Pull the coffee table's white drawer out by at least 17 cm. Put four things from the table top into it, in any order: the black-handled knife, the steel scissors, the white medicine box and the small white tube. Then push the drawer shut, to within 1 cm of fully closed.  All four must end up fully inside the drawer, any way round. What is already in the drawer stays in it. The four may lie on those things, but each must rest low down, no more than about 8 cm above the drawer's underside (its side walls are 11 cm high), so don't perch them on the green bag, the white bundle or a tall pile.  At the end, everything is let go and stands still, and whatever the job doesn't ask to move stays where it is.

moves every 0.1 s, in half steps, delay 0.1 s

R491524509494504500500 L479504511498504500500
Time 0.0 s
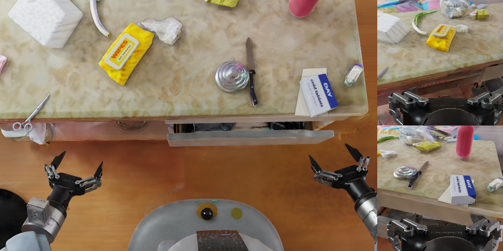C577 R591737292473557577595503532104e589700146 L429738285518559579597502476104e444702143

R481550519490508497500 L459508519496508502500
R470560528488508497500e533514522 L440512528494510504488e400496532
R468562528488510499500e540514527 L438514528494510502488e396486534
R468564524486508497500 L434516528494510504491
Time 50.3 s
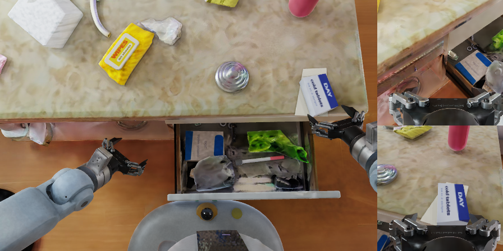C577 R593741320480573566596501529099e652627217 L458773295535582546579500439103e375659212

R517496511
R513496511
R513498511
R513498511
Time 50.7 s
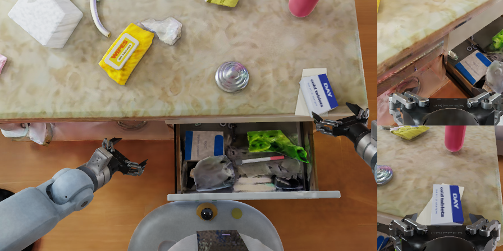C577 R596741322480573566596501529099e652626217 L458773295535582546579500439103e375659212

R513498509
R510496507
R506496504
R502498504
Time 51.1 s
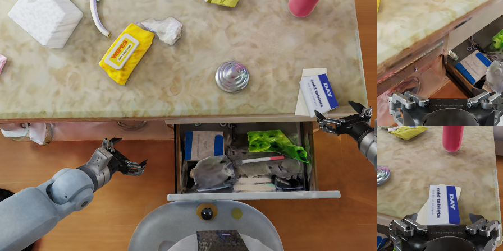C577 R597741323480573566596500528099e652626217 L458773295535582546579500439103e375659212

R502498504
hold
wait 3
R493520514
R490538527
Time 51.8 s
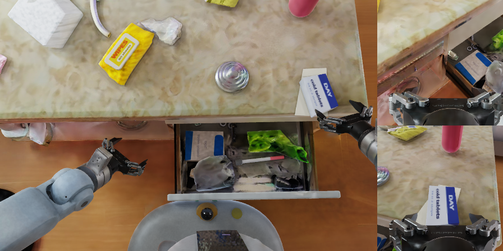C577 R597742324480572566596500529099e652631217 L458773295535582546579500439103e375659212

R490554535
R494558540
R496540526
R501532520
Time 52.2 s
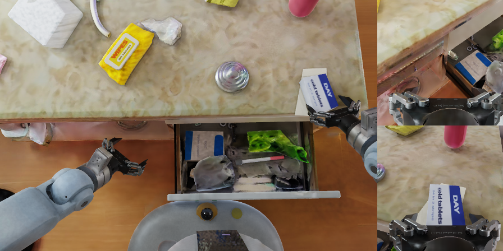C577 R595751330480572566596501529099e654648217 L458773295535582546579500439103e375659212

R499532522
R499524512500500500460
R502506504500500500460
R504500500500500498460
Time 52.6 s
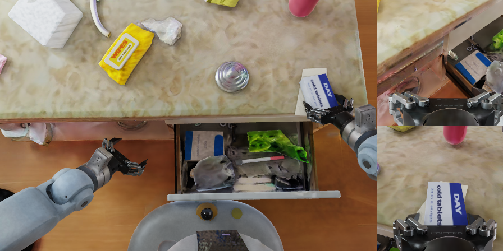C577 R594756333480572566596501529072e654658216 L458773295535582546579500439103e375659212

R502500500500500500460
R502500500500500500460
R500500500500500500460
R500500498500500500460
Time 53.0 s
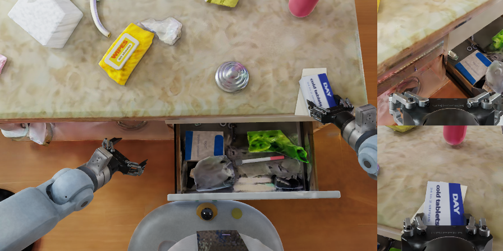C577 R594756333480572566596501529067e654657216 L458773295535582546579500439103e375659212

R500486496
R500472496
R498450494
R498436492
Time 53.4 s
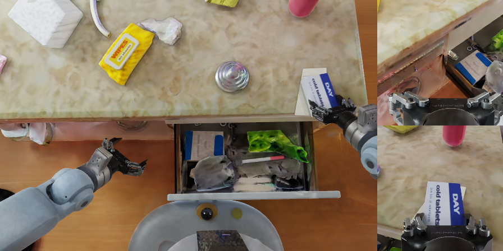C577 R595751332480573566596501528067e654652217 L458773295535582546579500439103e375659212

R496456496
R494484500
R496498500
hold
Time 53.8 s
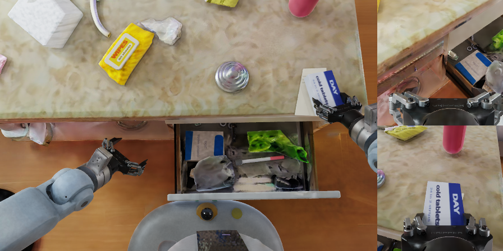C577 R595745331480572566596500529067e654643217 L458773295535582546579500439103e375659212

hold
R486498475
R473498450498500500490
R462504430
R460502429496500500490
R460502427
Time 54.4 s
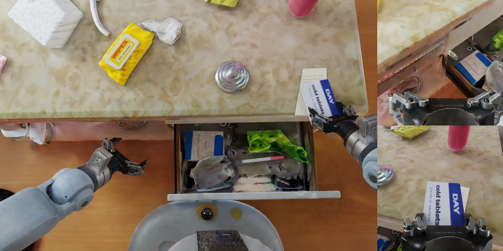C577 R590745321481573566596500528067e654637217 L458773295535582546579500439103e375659212

R471502450
R471504450496500500490
R470502442
R456504429496500500490
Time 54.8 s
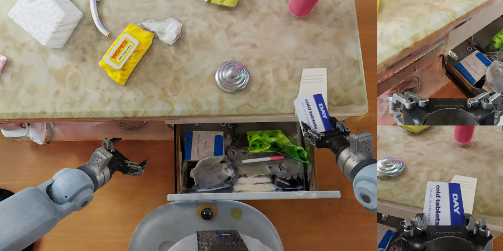C577 R584745311482574565596500527067e653632218 L458773295535582546579500439103e375659212

R471504450
R466514460
R463528458498502500490
R447538445
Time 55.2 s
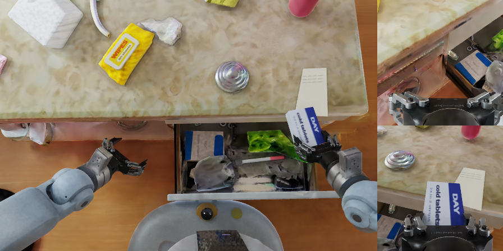C577 R579747303483574565596499526067e653634218 L458773295535582546579500439103e375659212

R464522464
R467534478
R465550488
R457564483496502500490
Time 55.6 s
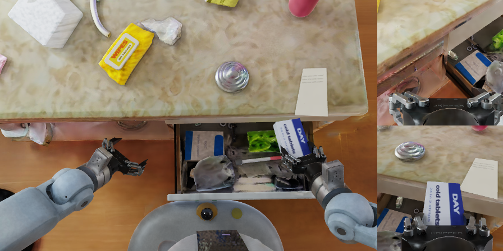C577 R569755296482575564596500526067e654651216 L458773295535582546579500439103e375659212

R477542491
R476542497
R472554500
R462568498498502502490e466614466
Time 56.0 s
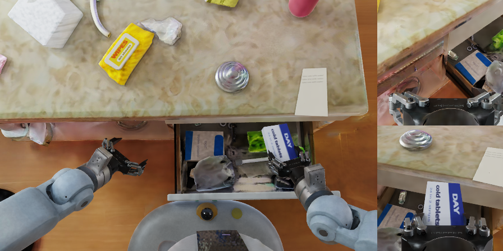C577 R563764295483576563597500526067e651670212 L458773295535582546579500439103e375659212

R478546501e474576472
R480548499
R472554502500502498490
R462568496
